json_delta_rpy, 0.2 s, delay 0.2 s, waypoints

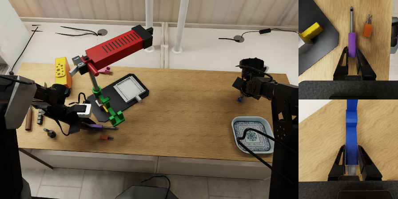R 556 -384 76, 52 -36 -78, -56 -83 1, 24. L 346 239 55, 2 -62 -78, -100 -5 1, 14. Camera 40 -6 774, 53 4 -85, 7 -100 0

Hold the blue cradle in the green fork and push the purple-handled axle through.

{"right": {"position": {"x": -31.4, "y": 17.7, "z": 50.0}, "rotation": {"roll": 0.0, "pitch": 6.9, "yaw": 7.3}, "grip": 0.15}, "left": {"position": {"x": 7.7, "y": 30.7, "z": 50.0}, "rotation": {"roll": 5.6, "pitch": -1.9, "yaw": 8.9}, "grip": 0.00}}
